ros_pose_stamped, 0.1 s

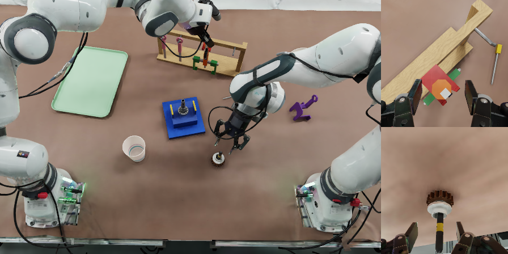R 144 -138 84, -56 38 -74, -53 -85 -3, 58. L 559 -69 235, 25 -43 -87, -86 -51 1, 55. Camera -262 6 1100, 44 -1 -90, 1 -100 2
right_pose: {position: {x: 0.1442, y: -0.1379, z: 0.0838}, orientation: {x: -0.898, y: 0.252, z: 0.342, w: 0.115}}
right_gripper: {position: 0.0578}
left_pose: {position: {x: 0.5587, y: -0.0693, z: 0.2347}, orientation: {x: 0.840, y: -0.476, z: 0.224, w: 0.131}}
left_gripper: {position: 0.0555}

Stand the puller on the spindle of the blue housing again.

right_pose: {position: {x: 0.1443, y: -0.1377, z: 0.0836}, orientation: {x: -0.898, y: 0.252, z: 0.342, w: 0.115}}
right_gripper: {position: 0.0584}
left_pose: {position: {x: 0.5586, y: -0.0691, z: 0.2347}, orientation: {x: 0.841, y: -0.476, z: 0.223, w: 0.130}}
left_gripper: {position: 0.0556}
